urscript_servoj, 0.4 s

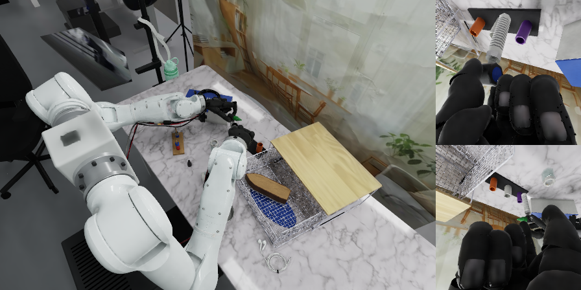R joints -84 -70 68 -124 -67 -3 49, 424 -27 257, -1 63 -78, -98 -14 -11, 30, tips -1 -123 193, 17 -153 191, 11 -119 114, 15 -111 103, 21 -115 96. L joints 75 -59 -62 -94 35 18 -10, 554 128 172, 25 -72 -64, 93 36 -3, 27, tips -28 136 201, -20 163 200, -11 118 119, -7 114 105, 2 117 92. Camera 42 -428 964, 37 47 -80, 79 -61 0
servoj([-1.4581, -1.2206, 1.1899, -2.1619, -1.1768, -0.0588, 0.8577]) # right
rq_move(171) # right
set_thumb([-0.001, -0.123, 0.193]) # right
set_index([0.017, -0.153, 0.191]) # right
set_middle([0.011, -0.119, 0.114]) # right
set_ring([0.015, -0.111, 0.103]) # right
set_little([0.021, -0.115, 0.096]) # right
servoj([1.3175, -1.0243, -1.0785, -1.6418, 0.6070, 0.3094, -0.1784]) # left
rq_move(181) # left
set_thumb([-0.028, 0.136, 0.201]) # left
set_index([-0.020, 0.163, 0.200]) # left
set_middle([-0.011, 0.118, 0.119]) # left
set_ring([-0.007, 0.114, 0.105]) # left
set_little([0.002, 0.117, 0.092]) # left

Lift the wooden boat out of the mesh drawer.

servoj([-1.4529, -1.1081, 1.2302, -2.1250, -1.1708, -0.1688, 0.8446]) # right
rq_move(161) # right
set_index([0.017, -0.152, 0.190]) # right
servoj([1.1515, -1.1428, -0.9537, -1.6139, 0.7678, 0.5774, -0.2915]) # left
rq_move(255) # left
set_index([-0.021, 0.164, 0.200]) # left
